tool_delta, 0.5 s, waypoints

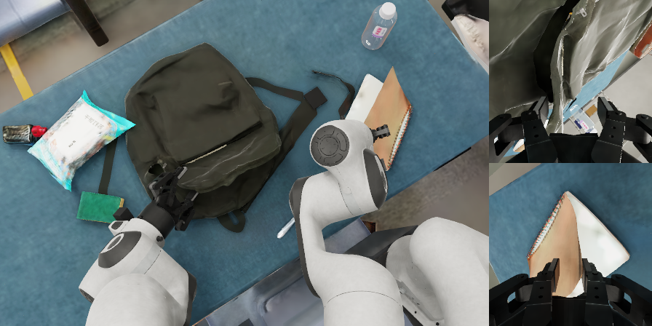R 283 1070 263, 42 87 26, -86 48 -20, 25. L -131 1064 156, 46 49 74, -40 -63 66, 55. Camera 1181, 0 98 19, 100 0 0

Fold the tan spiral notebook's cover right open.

R499497500501500500501 L499497502500500500501
